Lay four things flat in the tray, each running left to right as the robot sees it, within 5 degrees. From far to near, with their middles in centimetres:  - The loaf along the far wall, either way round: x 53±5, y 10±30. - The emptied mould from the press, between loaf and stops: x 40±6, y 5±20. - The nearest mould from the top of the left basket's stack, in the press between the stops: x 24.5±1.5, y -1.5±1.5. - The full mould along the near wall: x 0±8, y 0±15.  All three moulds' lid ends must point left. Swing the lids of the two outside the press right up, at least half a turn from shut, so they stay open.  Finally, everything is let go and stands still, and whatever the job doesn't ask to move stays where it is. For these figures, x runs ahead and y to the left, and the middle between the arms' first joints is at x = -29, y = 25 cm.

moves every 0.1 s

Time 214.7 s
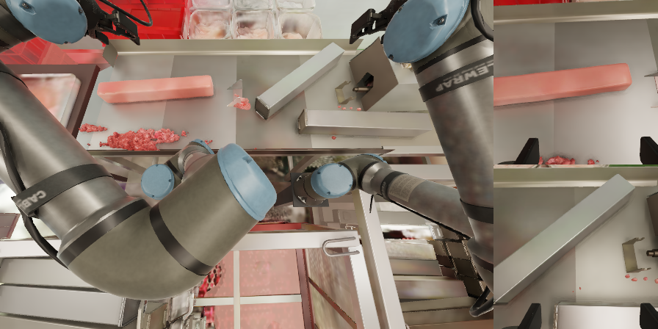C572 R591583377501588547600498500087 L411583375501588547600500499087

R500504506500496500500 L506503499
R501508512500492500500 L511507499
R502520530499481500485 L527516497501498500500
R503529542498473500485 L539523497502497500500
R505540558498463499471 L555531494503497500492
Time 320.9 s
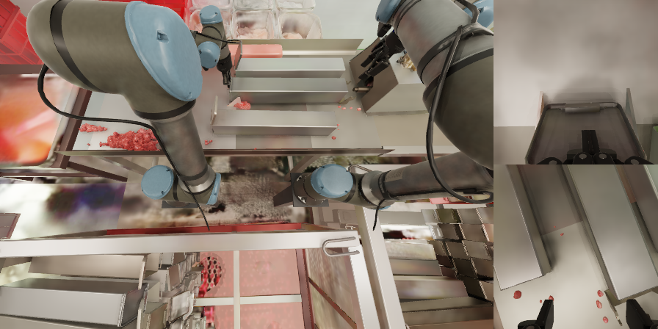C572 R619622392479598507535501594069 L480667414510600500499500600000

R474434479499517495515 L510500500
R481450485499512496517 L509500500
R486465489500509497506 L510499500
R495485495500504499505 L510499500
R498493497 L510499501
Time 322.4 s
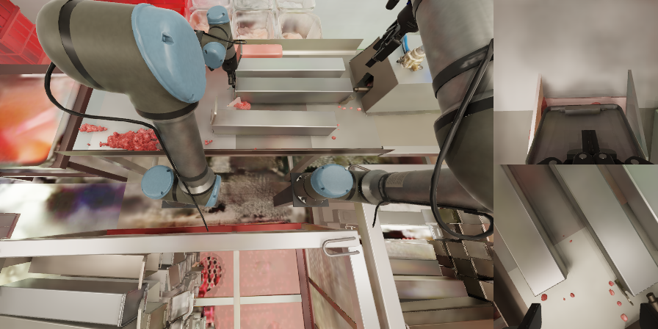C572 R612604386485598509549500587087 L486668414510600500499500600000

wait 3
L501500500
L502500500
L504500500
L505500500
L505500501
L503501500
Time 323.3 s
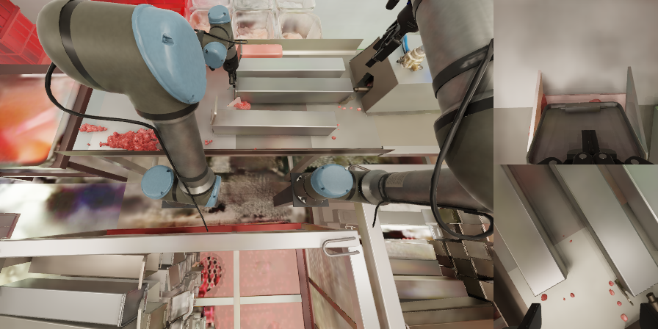C572 R612604386485598509549500587087 L487667414510600500499500600000

hold
L499501500
L496500500
L497500500
L498500499
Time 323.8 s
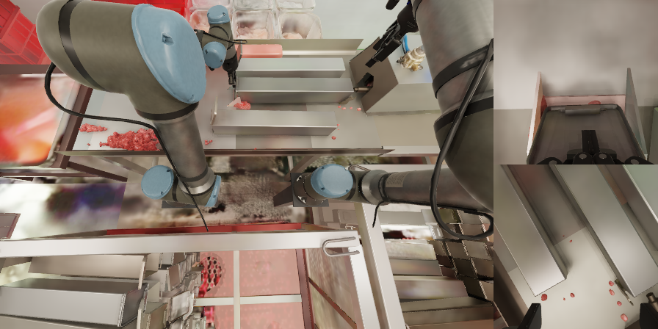C572 R612604386485598509549500587087 L486667414510599500499500600000

L500501500
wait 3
L498498500
L497495500
L493484499500500500514
L491476499
L490458497500500498521
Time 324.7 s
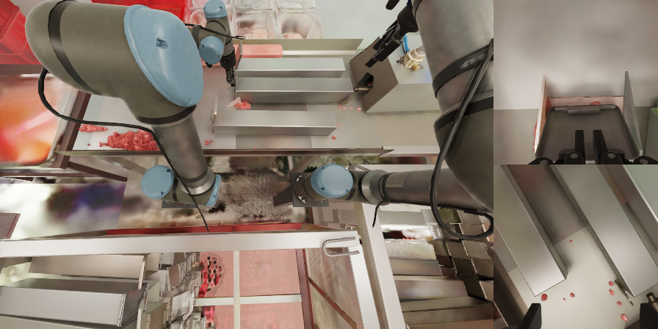C572 R612604386485598509549500587087 L484662413510599500499500600013

L491446495500500497510
L492433493500500495528
L492430492501500495522
L493429492501500495540
L493429491501500496530
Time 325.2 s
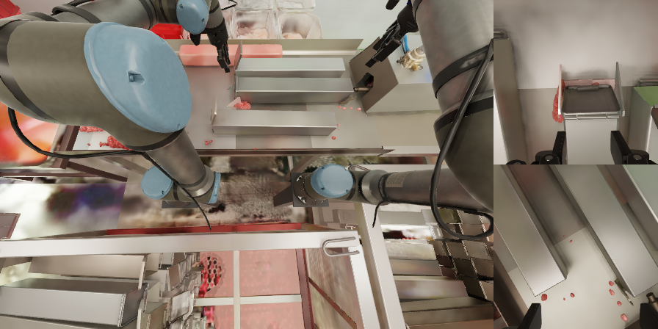C572 R612604386485598509549500587087 L480632410517599500499500600048

L493433492500500496538
L493437492500500496527
L495454495500500497524
L497468496500500498513
L498486498500500499506
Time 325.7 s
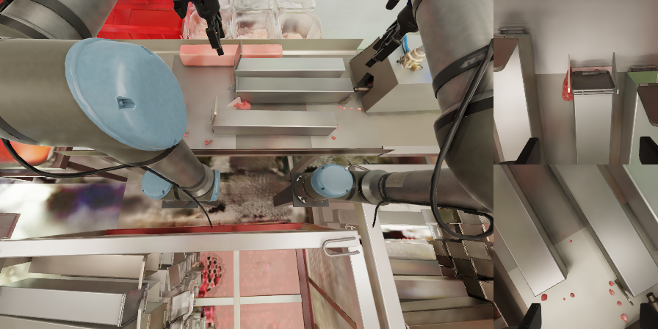C572 R612604386485598509549500587087 L478611407522598500499500600086

L499493499
hold
hold
hold
hold
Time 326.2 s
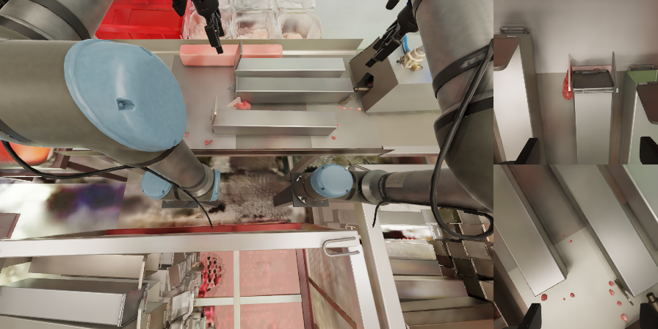C572 R612604386485598509549500587087 L478610407522598500499500600087

hold
hold
hold
hold
hold
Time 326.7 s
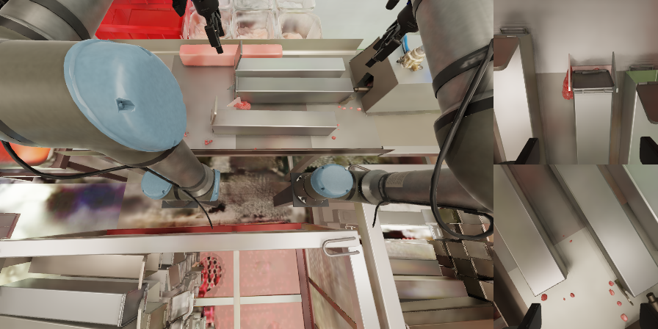C572 R612604386485598509549500587087 L478610407522598500499500600087

hold
hold
hold
hold
hold
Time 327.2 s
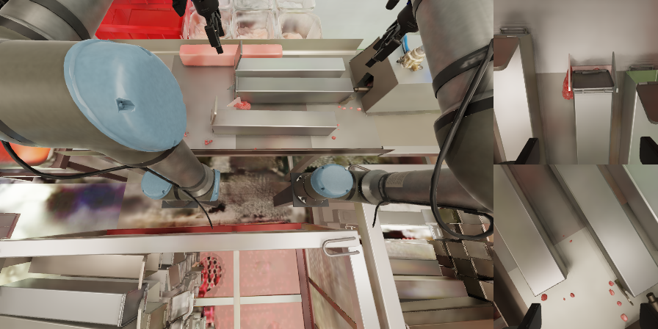C572 R612604386485598509549500587087 L478610407522598500499500600087

done
